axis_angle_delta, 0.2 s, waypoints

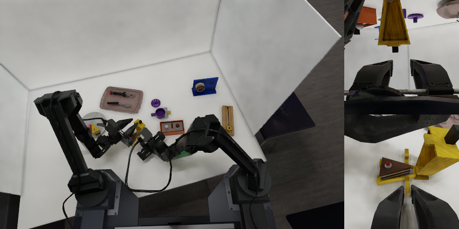R 239 142 20, 57 59 -57, 72 -69 0, 8. L 292 171 113, 70 -69 -20, 70 71 3, 26. Camera -118 6 942, 47 -2 -88, -5 -100 -1

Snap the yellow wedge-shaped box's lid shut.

right gripper: 0.0
left position: -0.1 -0.1 0.0; rotation: 0.20 0.91 -0.37 0.3; gripper: 2.6
